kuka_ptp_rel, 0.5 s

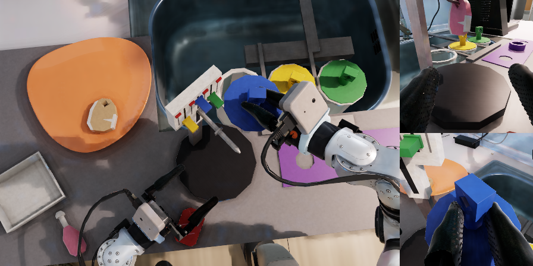R joints -40 -42 -9 -29 74 76 -11, 343 -98 194, 77 53 -35, 56 -83 -1, 20. L joints -4 24 -12 -4 -25 -5 -49, 262 26 77, 44 -90 4, -90 -44 0, 69. Camera 163 45 803, 25 -7 -97, -28 -96 0

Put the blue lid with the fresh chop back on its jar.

R: PTP_REL {A1 -8.79, A2 7.98, A3 9.54, A4 14.58, A5 -6.92, A6 -8.52, A7 -17.57}
R: GRIP(8.4)
L: GRIP(69.6)
